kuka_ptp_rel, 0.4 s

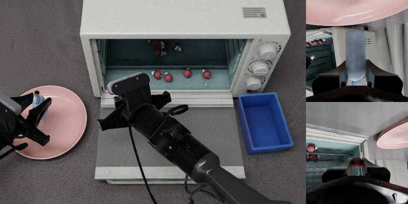R joints 42 110 -87 -19 19 30, 435 46 113, 69 42 -60, -47 88 8, 19. L joints 11 94 -47 69 -46 -39, 431 229 118, 80 -53 -27, 58 81 12, 26. Camera -2 -10 894, 48 -1 -87, -1 -100 1

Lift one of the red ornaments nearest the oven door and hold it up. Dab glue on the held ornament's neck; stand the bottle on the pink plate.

R: PTP_REL {A1 5.20, A2 -6.12, A3 2.19, A4 18.77, A5 1.97, A6 -12.84}
R: GRIP(12.7)
L: PTP_REL {A1 -1.76, A2 -1.68, A3 -1.50, A4 -0.73, A5 -1.72, A6 37.45}
L: GRIP(21.4)
